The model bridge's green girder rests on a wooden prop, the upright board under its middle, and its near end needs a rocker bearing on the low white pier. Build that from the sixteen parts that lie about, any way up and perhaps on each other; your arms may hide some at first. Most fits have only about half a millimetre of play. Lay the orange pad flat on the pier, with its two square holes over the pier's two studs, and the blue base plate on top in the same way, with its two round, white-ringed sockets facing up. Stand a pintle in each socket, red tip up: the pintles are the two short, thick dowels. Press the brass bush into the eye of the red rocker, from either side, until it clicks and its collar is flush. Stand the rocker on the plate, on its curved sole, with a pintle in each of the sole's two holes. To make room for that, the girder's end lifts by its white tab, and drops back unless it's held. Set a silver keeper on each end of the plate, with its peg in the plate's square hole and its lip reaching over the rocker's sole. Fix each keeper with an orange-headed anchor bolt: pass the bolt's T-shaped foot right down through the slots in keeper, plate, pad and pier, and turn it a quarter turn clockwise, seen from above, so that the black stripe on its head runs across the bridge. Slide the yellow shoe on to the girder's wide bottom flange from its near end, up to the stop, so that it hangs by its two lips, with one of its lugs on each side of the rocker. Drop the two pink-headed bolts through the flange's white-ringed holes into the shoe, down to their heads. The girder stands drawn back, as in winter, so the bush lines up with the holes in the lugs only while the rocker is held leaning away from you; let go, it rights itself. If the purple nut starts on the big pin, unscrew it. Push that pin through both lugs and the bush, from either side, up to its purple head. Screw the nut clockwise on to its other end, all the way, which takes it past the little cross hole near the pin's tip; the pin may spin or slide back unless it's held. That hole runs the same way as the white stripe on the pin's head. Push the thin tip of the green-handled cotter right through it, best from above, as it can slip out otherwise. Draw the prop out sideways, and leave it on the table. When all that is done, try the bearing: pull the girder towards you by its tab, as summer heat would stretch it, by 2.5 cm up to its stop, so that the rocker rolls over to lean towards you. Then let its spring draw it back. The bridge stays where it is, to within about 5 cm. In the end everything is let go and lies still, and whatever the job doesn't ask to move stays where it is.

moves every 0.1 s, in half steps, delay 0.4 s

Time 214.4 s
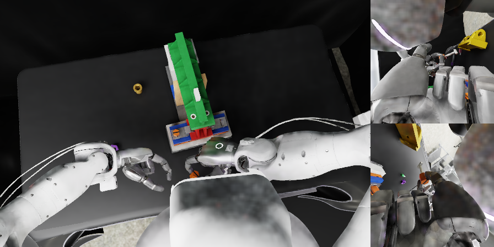C577 R509733266455579458565497424017e609648273 L485725260568523430542565563036e401659221

R519494519507506495500e503486494
R504498503
hold
hold
hold
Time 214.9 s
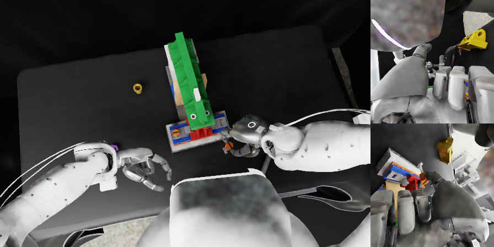C577 R536735289474595483545497411017e611628269 L485725260568523430542565563036e401659221

R499506532503508496500e484500510
R493514598510526485500e449500533
R481512637515536480500e423500543
R478504604512526486500e434500533
R486500538505510495500e470500514
R497502504
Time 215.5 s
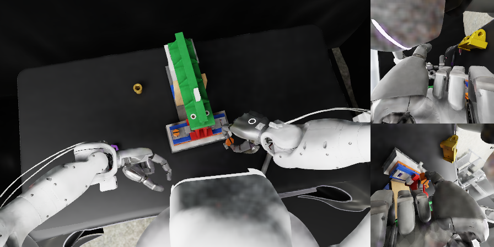C577 R536736296476596488538498408017e609628271 L485725260568523430542565563036e401659221

hold
hold
hold
R500506500
R500514500
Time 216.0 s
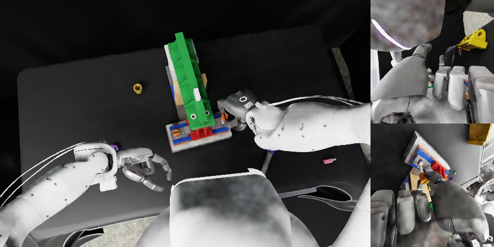C577 R533737312483599498523502403017e598628276 L485725260568523430542565563036e401659221

R500512498
R500506498
R500504500
R500504500e485494504
R500504500e483494506
R498502500
R500506500
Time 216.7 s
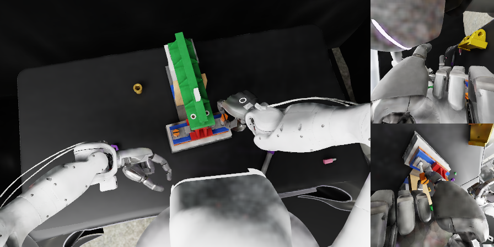C577 R533739312483599498523502403017e597629277 L485725260568523430542565563036e401659221

R500508500
R500508500
R500506500
R500504498
R500504500e485496504
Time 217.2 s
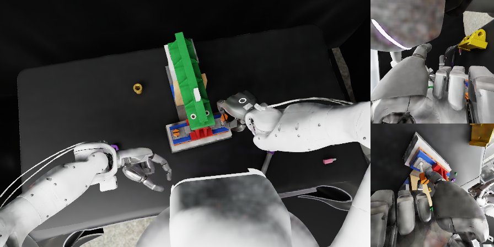C577 R533740313483599498523502403017e595629278 L485725260568523430542565563036e401659221

R500506500e483494506
R500504500
R500510500
R500514500
R500512498
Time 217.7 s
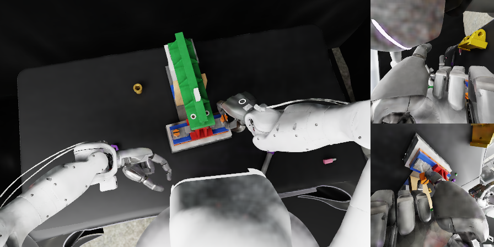C577 R533742312483599498523502403017e593630279 L485725260568523430542565563036e401659221

R500506498
R500504500
R500504500
R500506500e485498504
R500506500e485496504
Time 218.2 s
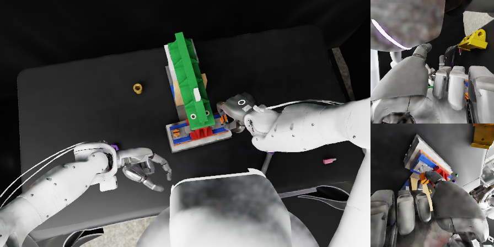C577 R533744312483599498523502403017e592631279 L485725260568523430542565563036e401659221

hold
R500506500
R500510500
R500510498
R500508500
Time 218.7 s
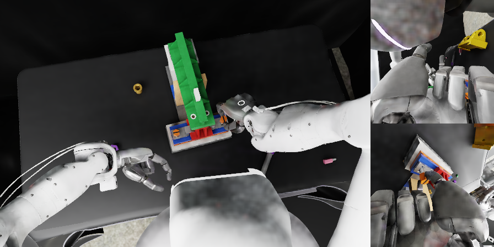C577 R533746312483599498523502403017e590631280 L485725260568523430542565563036e401659221

R500506500
R500504500
R500504500
R500504500e488498502
R500504500e485498504
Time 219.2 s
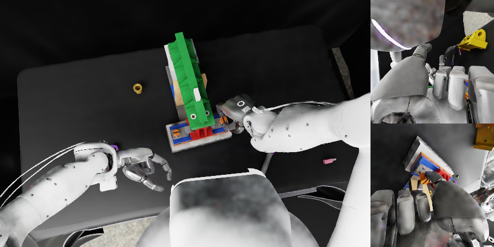C577 R533748312483599498523502403017e589633280 L485725260568523430542565563036e401659221

R498504500
R500506500
R500508498
R500508498
R500508500
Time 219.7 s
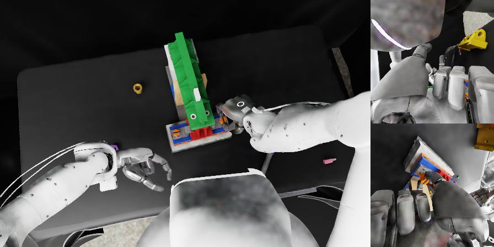C577 R533749313483599498523502403017e588633281 L485725260568523430542565563036e401659221

R500508500
R500508500
R500508500
R500504498
hold
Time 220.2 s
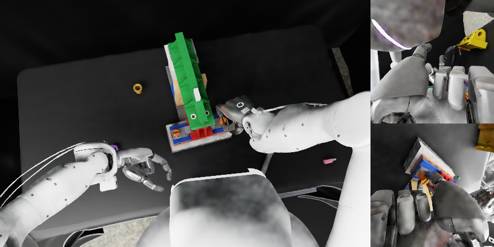C577 R533750312483599498523502403017e587635281 L485725260568523430542565563036e401659221

hold
hold
hold
R500500500500516500500
R500500500500532500500
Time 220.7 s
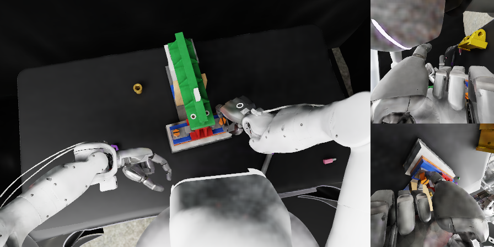C577 R533752312483599498523502403017e587636281 L485725260568523430542565563036e401659221

R500500500498534500500
R500500500498534500500
R500502500500534500500e469498505
R500502498500534500500e459494506
R498500498500532500500
R498500498500532500500
R500500500500520500514e465494503
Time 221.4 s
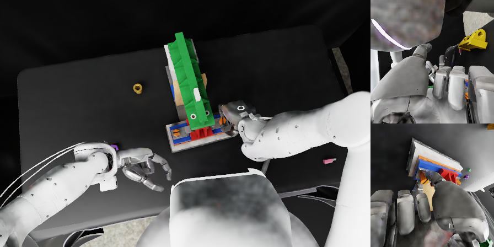C577 R533752312483599502495501400017e585637282 L485725260568523430542565563036e401659221

R498500500500504500514e482494501
R498500500500498500506
hold
hold
hold
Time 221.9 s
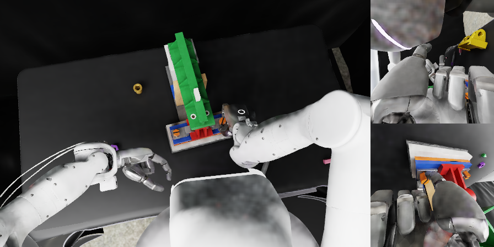C577 R533752312484599506471501404022e576636283 L485725260568523430542565563036e401659221

R500500500500486500500
R500500500500470500500
R502500500500466500500
R502500500500466500500e494488499
R502500502500468500500e492488499
R500498502500468500500
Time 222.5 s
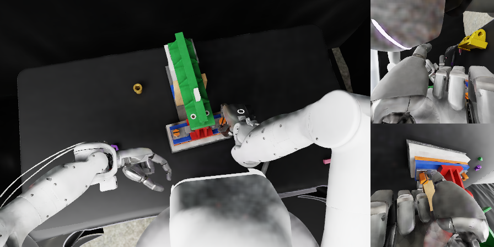C577 R533752312483598505479501402026e576635283 L485725260568523430542565563036e401659221

R500500500500466500500
R500500500500466500500
R502500500500466500500
R502500502500466500500e518504499
R500500500500468500500e520506499
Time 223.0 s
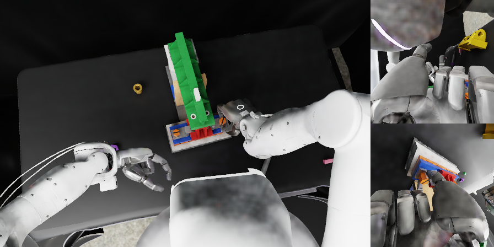C577 R533752312483598499512501401026e577633283 L485725260568523430542565563036e401659221

R502500500500468500500
R502500500500466500500
R502502500500468500500
R500502498500468500500
R500500498498466500500
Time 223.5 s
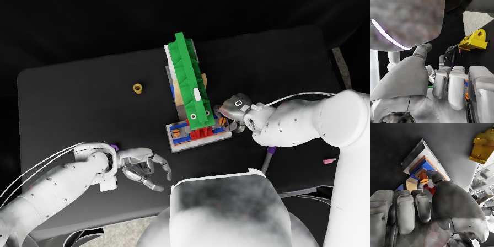C577 R533751313484598494543502410026e580633282 L485725260568523430542565563036e401659221

R500500500498480498482
R500502500500496498482
R500502498500500500495
R502502500500500500495
R502502500500500500495
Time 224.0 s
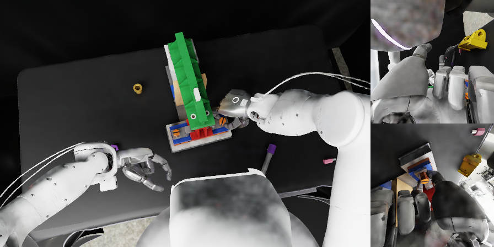C577 R533751313486598489568501427022e580635283 L485725260568523430542565563036e401659221

R500500498495516505504
R500500498492532511500
R502502498492534513500
R502502498492534513500
R502502498492534513500
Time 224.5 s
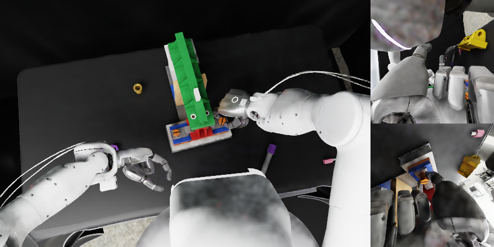C577 R533751313486598489567501426018e580635283 L485725260568523430542565563036e401659221

R502502498492534513500
R502502498494534513500
R502502498496534514500
R502502498496534516500e542526488
R502502498496534516500e545530487
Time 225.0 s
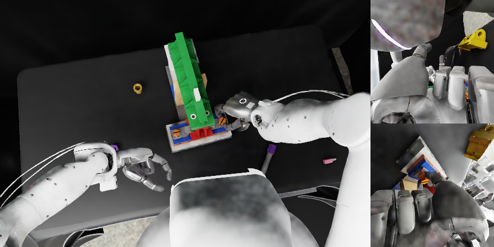C577 R533752313470595489540502408018e588638281 L485725260568523430542565563036e401659221

R502502498498536514500
R502502498500536514500
R502502498500534516500
R502502498500534516500e533540483
R502502498502534514500e531544482
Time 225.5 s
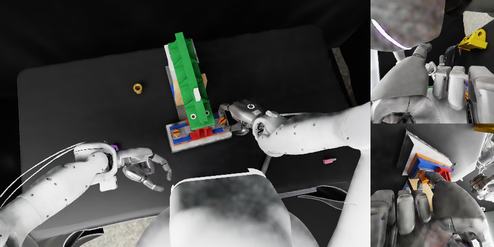C577 R533752312455589498508502400018e596644279 L485725260568523430542565563036e401659221

R504504499502534514500
R502502498504534515500
R505504497504536513500
R505506495501520506500
R505506495
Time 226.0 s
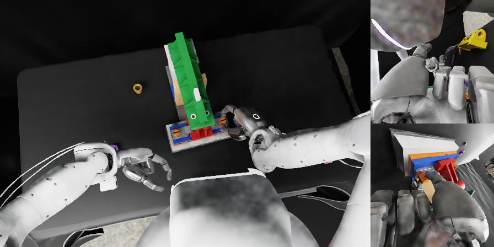C577 R533752312444582515475501403018e603653275 L485725260568523430542565563036e401659221

hold
hold
L498508510501498504500e502502502
L493530535510494512500e506508513
L487558573519488521500e512516526
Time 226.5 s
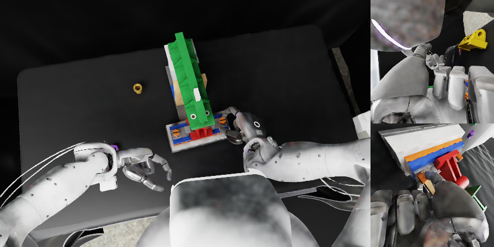C577 R533752312442577528458502409017e612666267 L485725260568523430542565563036e401659222

L480576606528482529500e521524538
L474584634533476533500e528530543
L466582657537470536500e533538548
L462576668541466537500e541542547
L458564670541462535500e548546546
L453550663540460530500e550546542
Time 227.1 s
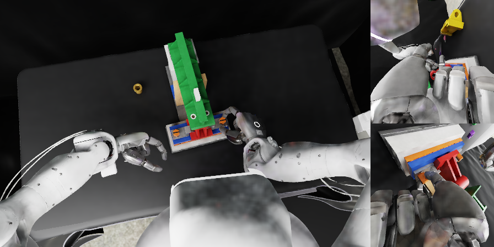C577 R533752312442577528458501409017e612666267 L481739279569547445522559578036e404663228

L451540648537460526500e553546538
L454530627531460523500e554544530
L459522599526464518500e549538524
L463516573522470513500e542532516
L472512548515476510500e531524511
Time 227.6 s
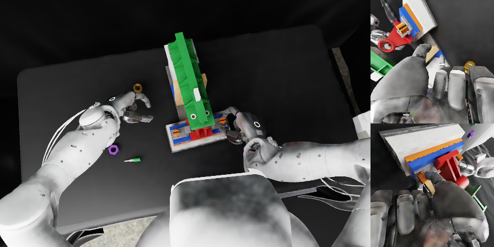C577 R533752312442577528458501409017e612666267 L467757326558581494475525594036e416675239

L484508524507486505500e517514507
L497502508e506504501
hold
hold
hold
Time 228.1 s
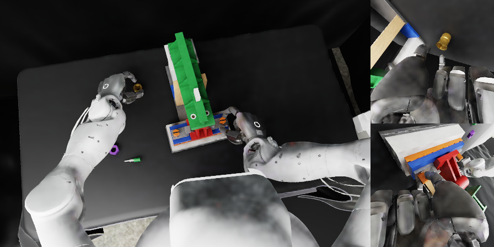C577 R533752312442577528458501409017e612666267 L457761347543587526447501585036e427683245

hold
L500512500
L500524500
L502524498
L502520498
L500518500
L502512500
L502508500
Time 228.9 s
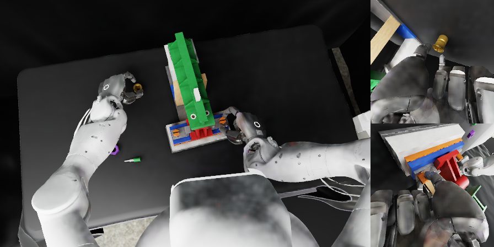C577 R533752312442577528458501409017e612666267 L456765348542587527446500584036e430685246

L500510500
L500506500500500500477
L502502500500502500477
L500500500500500500493
L502500500500500500493
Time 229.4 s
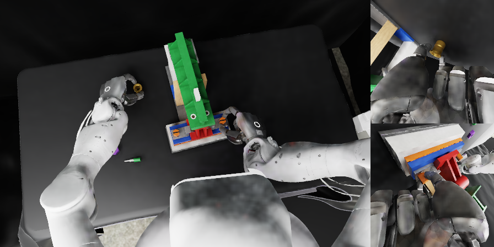C577 R533752312442577528458501409017e612666267 L456768348542587527446500584036e433687246

L498500500500500500493
L500488500
L500478500
L496474499
L496472499
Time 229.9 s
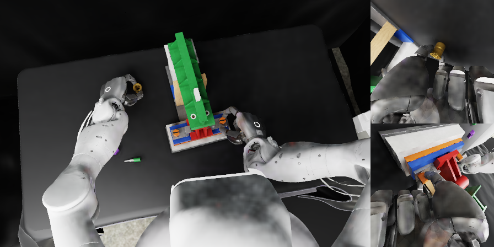C577 R533752312442577528458501409017e612666267 L456769348542587527446500584025e433687246

L496472499
L498484500
L498496500
hold
hold
